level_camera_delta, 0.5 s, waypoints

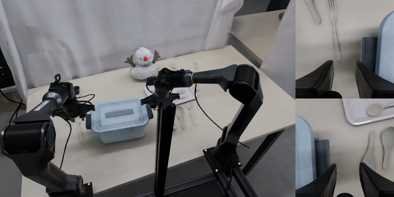R 46 690 612, -4 95 30, 98 -2 20, 33. L -299 691 546, -5 97 23, 98 1 20, 33. Camera 838, 0 72 69, 100 0 0

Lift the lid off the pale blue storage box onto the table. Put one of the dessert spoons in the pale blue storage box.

R543483504498518503500 L557490513497501498497
